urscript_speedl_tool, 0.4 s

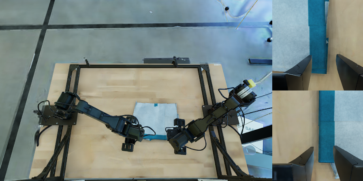R 229 991 150, -24 97 3, 8 -1 100, 25. L -6 999 162, 31 95 -3, -12 1 -99, 31. Camera 1049, 1 91 41, 100 -1 0

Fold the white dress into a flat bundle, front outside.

speedl(in_tool([-0.005, -0.002, 0.014, 0.00, 0.00, 0.00]), a=5) # right
rq_move(180) # right
speedl(in_tool([-0.004, 0.003, 0.016, 0.00, 0.00, 0.00]), a=5) # left
rq_move(158) # left
